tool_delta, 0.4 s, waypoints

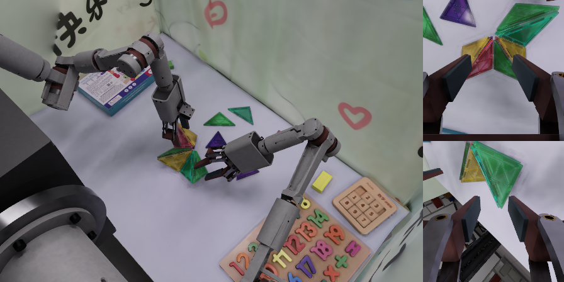R -26 817 433, -73 68 6, 61 68 -40, 36. L -91 796 534, 10 99 -3, -35 0 -94, 53. Camera 892, -1 84 54, 100 1 0

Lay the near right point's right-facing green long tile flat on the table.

R501513534499498499498 L500501543499500498501
